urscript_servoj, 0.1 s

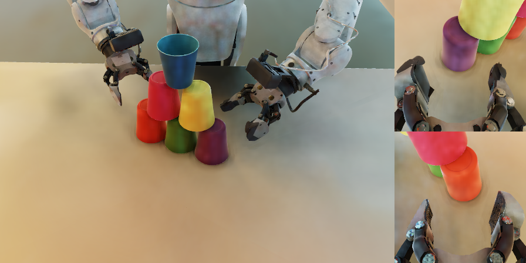R joints -116 -47 72 -119 -61 4 11, 306 -149 70, 73 47 -50, 49 -87 -11, 86. L joints 81 -60 -61 -92 66 -33 -14, 394 76 72, 43 -78 -46, -85 -52 8, 83. Camera 959 -10 595, -71 0 -70, 0 100 1
servoj([-2.0293, -0.8226, 1.2487, -2.0808, -1.0706, 0.0631, 0.2002]) # right
rq_move(72) # right
servoj([1.4185, -1.0399, -1.0614, -1.6045, 1.1476, -0.5730, -0.2433]) # left
rq_move(78) # left

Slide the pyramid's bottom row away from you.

servoj([-2.0246, -0.8299, 1.2236, -2.0547, -1.1286, 0.0733, 0.1650]) # right
rq_move(71) # right
servoj([1.4228, -1.0436, -1.0476, -1.5925, 1.2040, -0.5546, -0.2027]) # left
rq_move(77) # left
